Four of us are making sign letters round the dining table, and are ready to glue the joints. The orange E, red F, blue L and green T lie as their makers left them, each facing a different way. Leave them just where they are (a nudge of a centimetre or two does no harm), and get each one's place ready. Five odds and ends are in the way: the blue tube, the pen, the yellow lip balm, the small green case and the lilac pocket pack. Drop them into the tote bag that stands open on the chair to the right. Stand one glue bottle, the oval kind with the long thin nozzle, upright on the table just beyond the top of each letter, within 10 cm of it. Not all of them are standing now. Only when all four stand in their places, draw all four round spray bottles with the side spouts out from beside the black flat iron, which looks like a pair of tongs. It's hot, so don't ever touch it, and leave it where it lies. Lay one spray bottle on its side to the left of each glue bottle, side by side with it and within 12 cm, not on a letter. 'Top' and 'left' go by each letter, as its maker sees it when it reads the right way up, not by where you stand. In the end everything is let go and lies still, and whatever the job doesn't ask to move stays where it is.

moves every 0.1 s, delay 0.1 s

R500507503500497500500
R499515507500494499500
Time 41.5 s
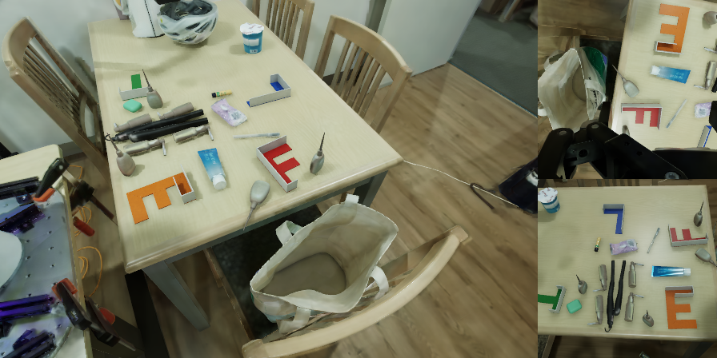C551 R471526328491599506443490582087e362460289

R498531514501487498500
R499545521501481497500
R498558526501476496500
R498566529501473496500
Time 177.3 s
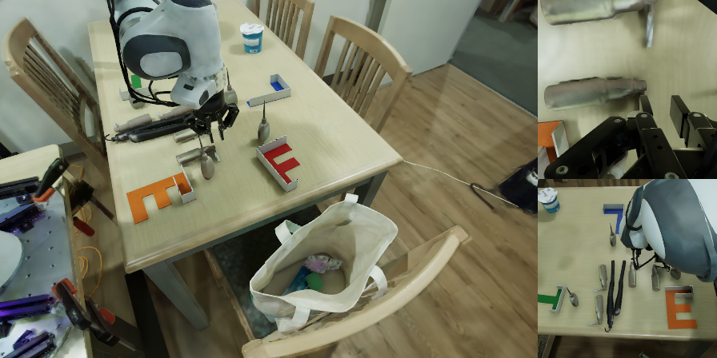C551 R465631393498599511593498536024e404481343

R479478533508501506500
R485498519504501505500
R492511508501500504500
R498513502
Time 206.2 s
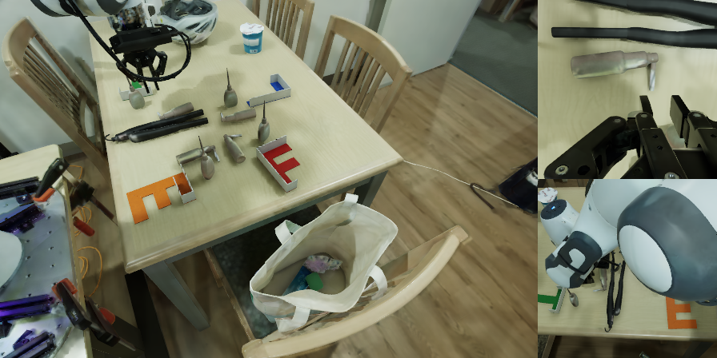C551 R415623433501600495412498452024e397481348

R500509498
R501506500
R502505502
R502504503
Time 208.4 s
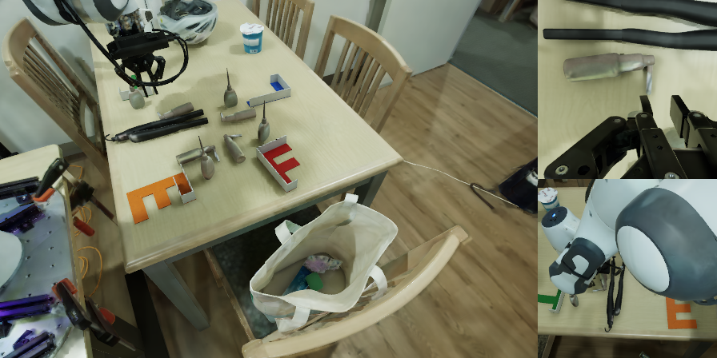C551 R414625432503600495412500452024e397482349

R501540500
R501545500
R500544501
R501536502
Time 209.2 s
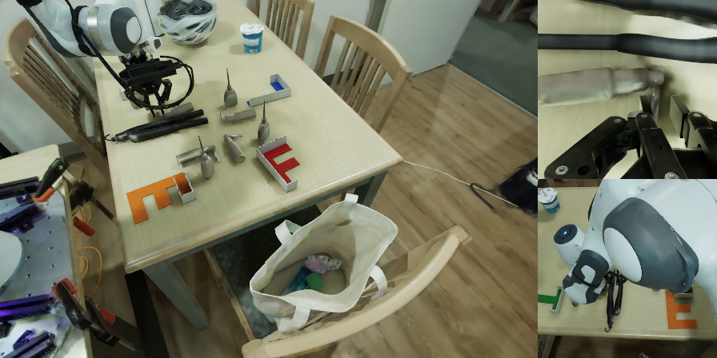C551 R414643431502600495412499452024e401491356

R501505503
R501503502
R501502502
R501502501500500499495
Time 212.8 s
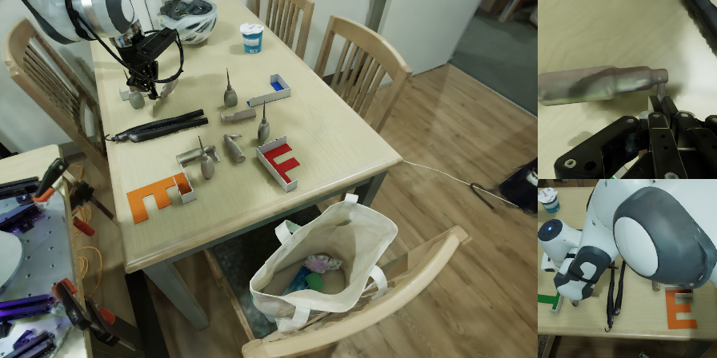C551 R411634439506600500484501401007e404490353

R497508492498460501493
R497516493499471501493
R497521494499482502493
R497522497500489502493
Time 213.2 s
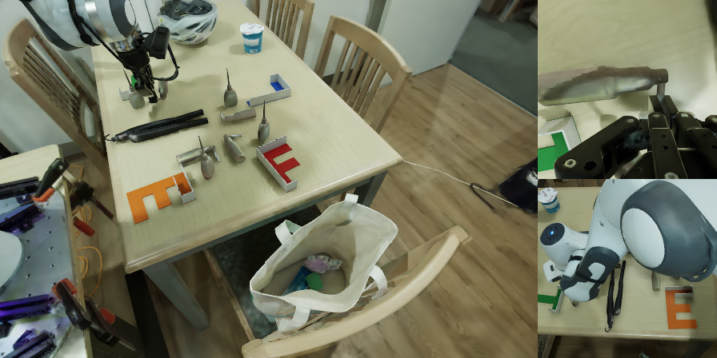C551 R411637437507600500515499401007e406492353

R500518500501493502493
R502514502502495501493
R503509503502496501493
R502505504501496501493
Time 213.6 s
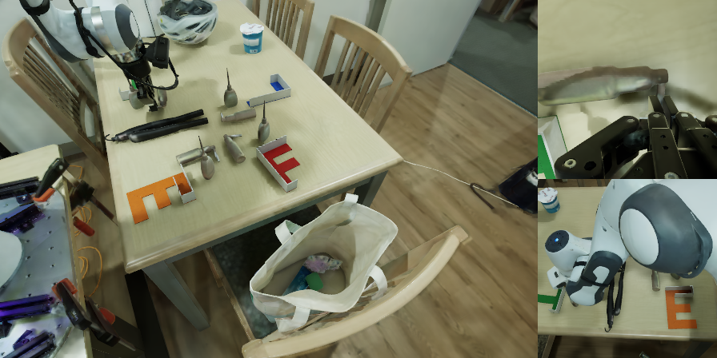C551 R410643436506600500518499402007e408495355

R502503504501497501493
R501502504501497500493
R501501503501497500517
R501500503501497500517
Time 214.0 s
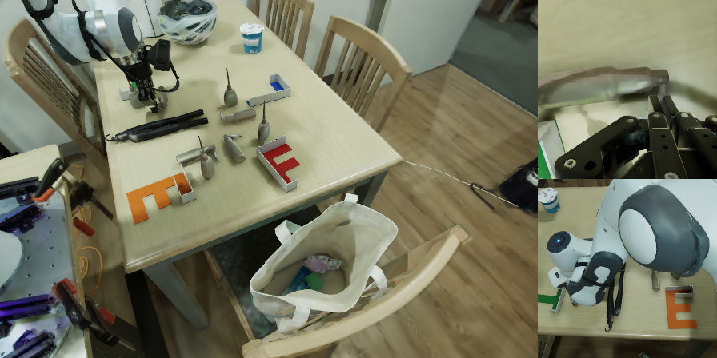C551 R410644436506600500518499402007e409496356

R501500502501497501516
R501499502501497501508
R501499502501497501500
hold
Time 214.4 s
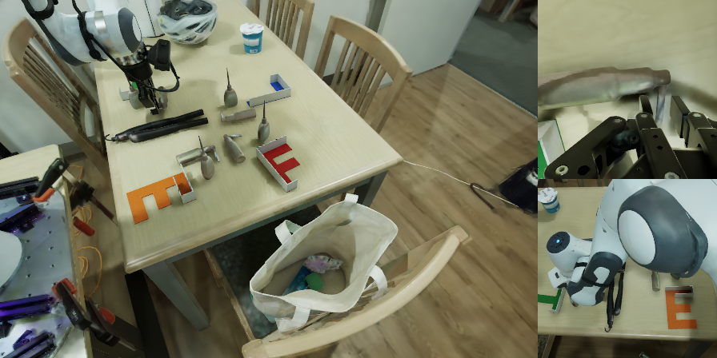C551 R410644437506600500519499402024e408496356

hold
hold
hold
hold
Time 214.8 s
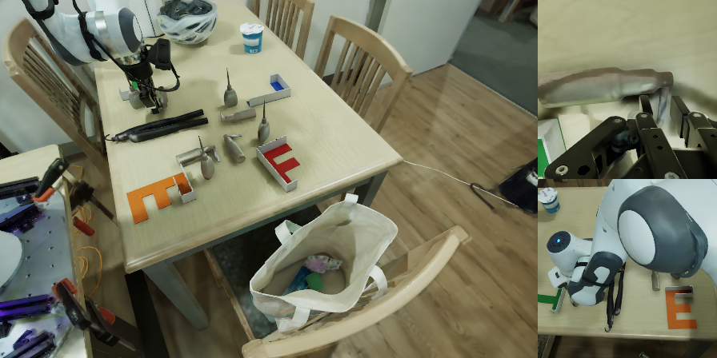C551 R411644437506600501522500402024e409496356

hold
hold
hold
hold
hold
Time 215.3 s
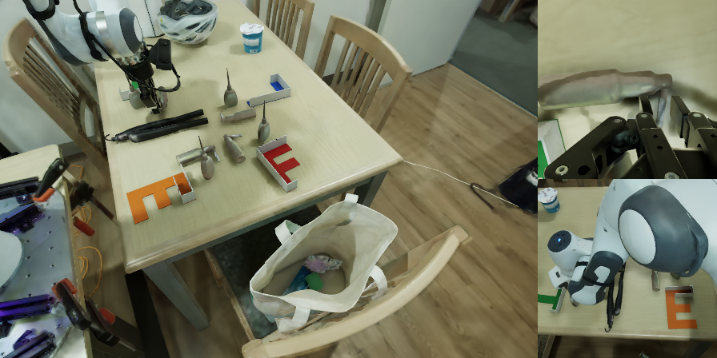C551 R411644437505600501521500402024e409496356

hold
R498491499
R498482499
R498462498
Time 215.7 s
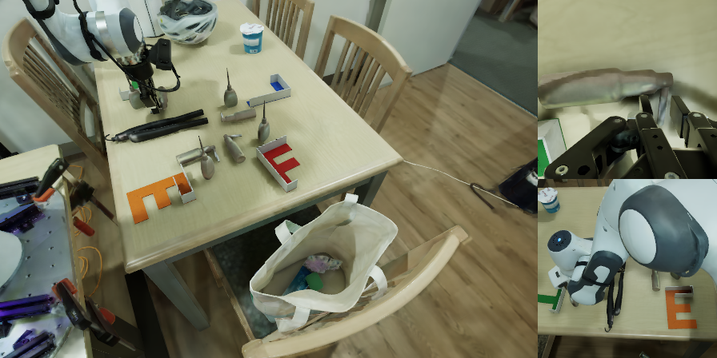C551 R410644438505600501521500402024e409496355

R500444496
R501424492498500498512
R502411486497500497512
R502412482496499496540
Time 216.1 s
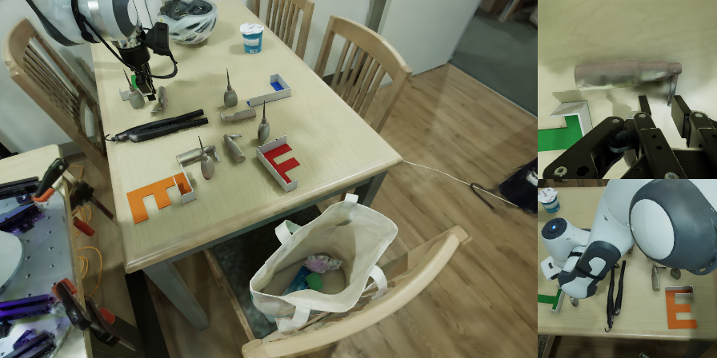C551 R409631442501600504520504402030e408490350

R502419478496499496532
R502437477495499497540
R501452477495500497539
R501467479496500498533
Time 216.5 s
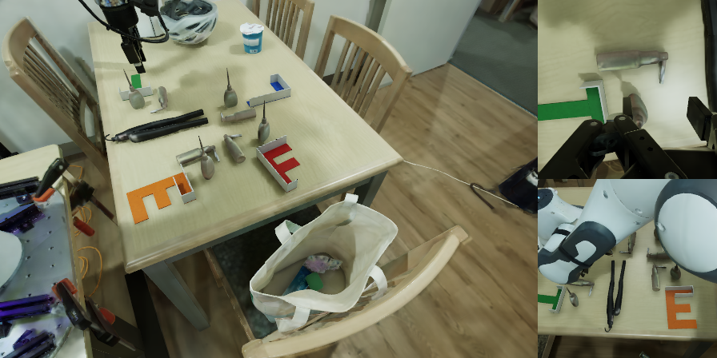C551 R410607442502600504521504402062e402478340

R501477481496500498524
R501486482496500498515
R501491483496500498507
R500494484496500498500
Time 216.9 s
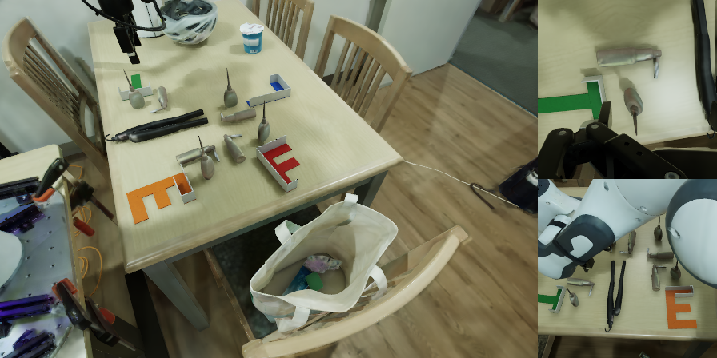C551 R410602441502600504521504402087e400475337

R500494485496500498500
R500494485496500498500
R501494486496501498500
R501494488497501498500
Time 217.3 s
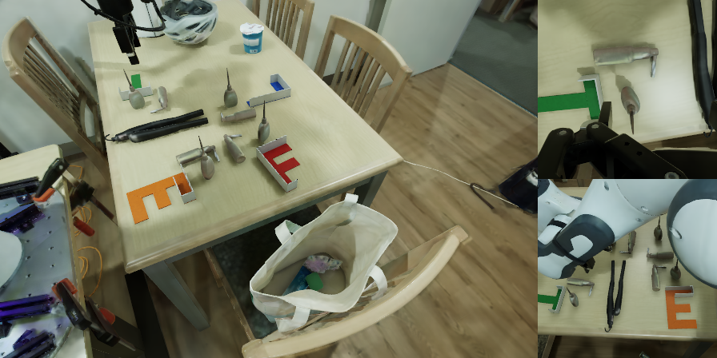C551 R410602439502600502521502402087e399474337

R501495492
R500497495
R500499498
hold
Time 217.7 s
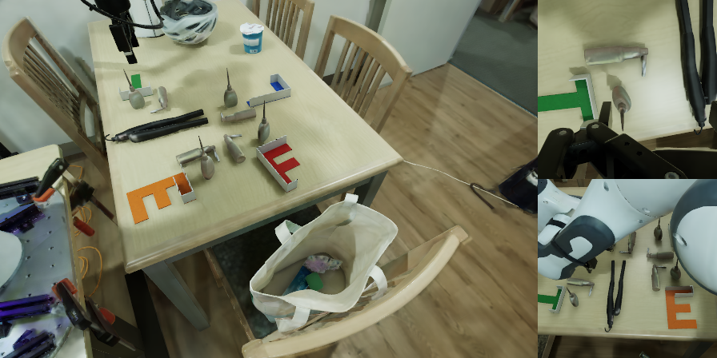C551 R410600437504600500521500402087e398473336

R500502501
R500502502
R500501502
R500501502
R500501502
R500501503
R499501503
R499501503
R499501503
R499501503
R499501503
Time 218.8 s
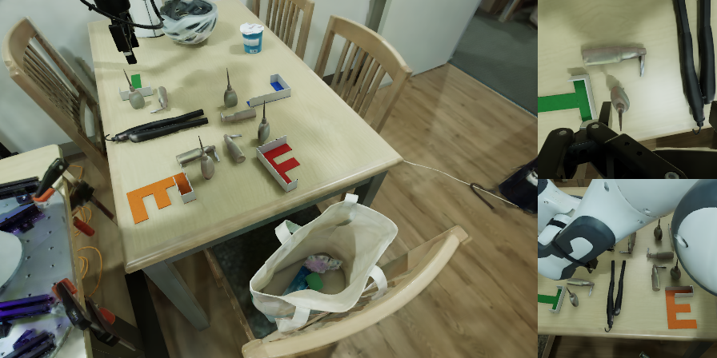C551 R410601436503600500521500402087e398473335

R499501503
R500501503
R500501503
R500501503
R500500502
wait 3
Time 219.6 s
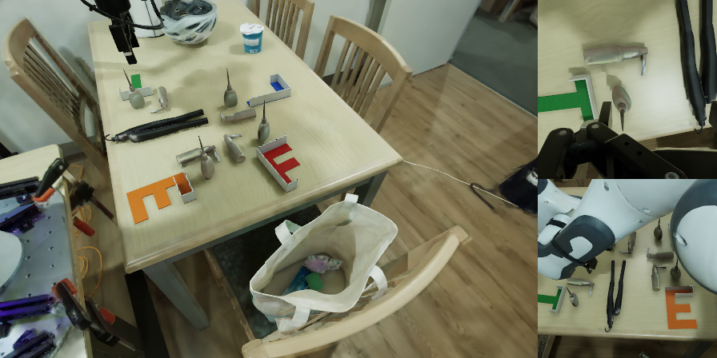C551 R410601437503600500520500402087e398473336

hold
hold
hold
hold
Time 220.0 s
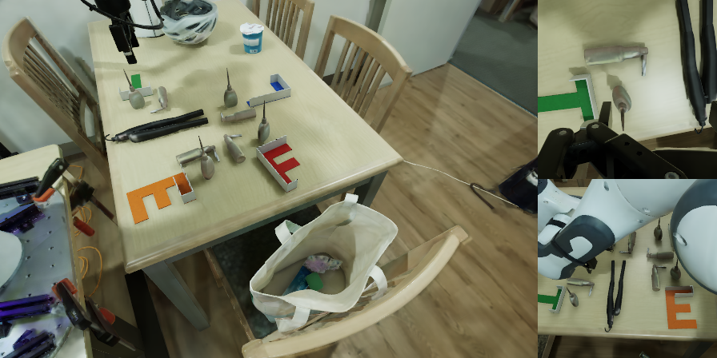C551 R410601437503600500520500402087e398473336

hold
hold
hold
hold
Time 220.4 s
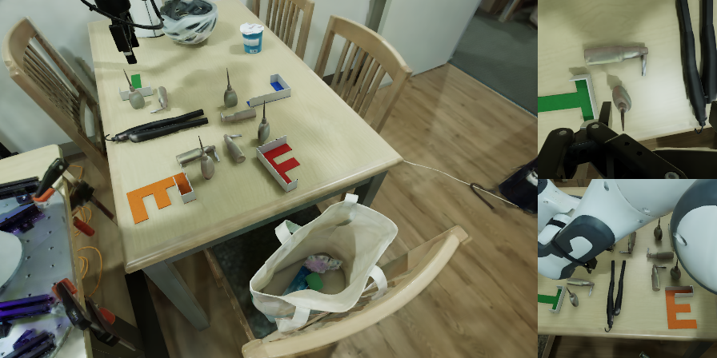C551 R410601437503600500520500402087e398473336

hold
hold
hold
hold
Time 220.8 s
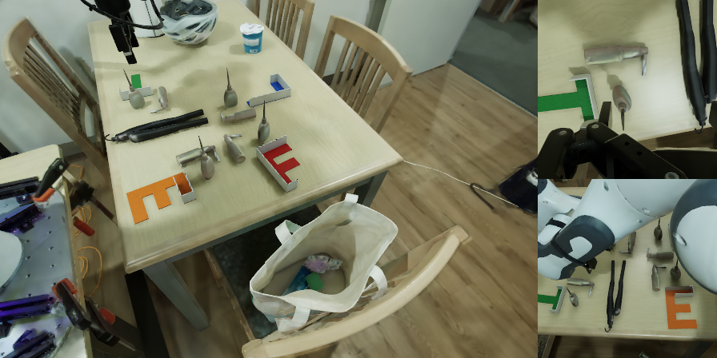C551 R410601437503600500521500402087e398473336

done
